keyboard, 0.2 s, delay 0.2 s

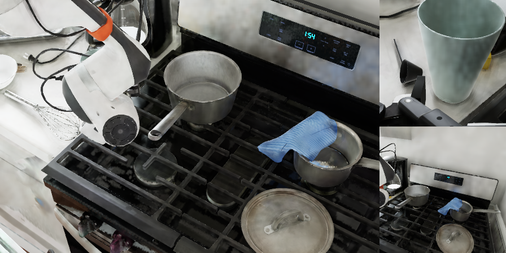R -207 908 1003, -22 45 87, 97 -3 26, 87. Camera 1008, 0 73 69, 100 0 0

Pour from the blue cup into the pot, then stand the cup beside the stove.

-
